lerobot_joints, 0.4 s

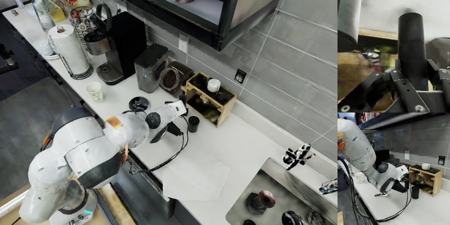R joints -52 27 49 -135 -20 203 -15, 677 35 103, 75 27 -61, -34 94 0, 41. Camera 201 -421 956, 37 45 -81, 77 -64 0
{"j1.pos": -51.7, "j2.pos": 27.2, "j3.pos": 48.7, "j4.pos": -134.9, "j5.pos": -19.8, "j6.pos": 202.6, "j7.pos": -14.8, "grip.pos": 47}

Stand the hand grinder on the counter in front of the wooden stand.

{"j1.pos": -48.4, "j2.pos": 31.0, "j3.pos": 45.4, "j4.pos": -133.0, "j5.pos": -19.8, "j6.pos": 205.2, "j7.pos": -17.1, "grip.pos": 1}
